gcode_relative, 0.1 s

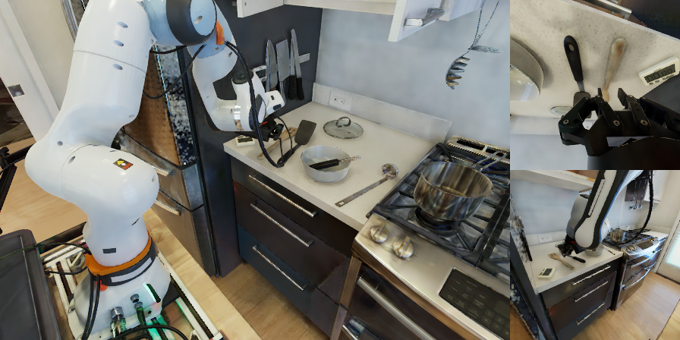R 659 242 76, 50 16 -85, -30 95 0, 40. Camera -34 -491 652, 51 62 -60, 76 -65 -3

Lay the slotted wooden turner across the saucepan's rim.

G91 G1 X0.8 Y1.2 Z-0.3 A0.1 B0.0 C-0.2 S39.6
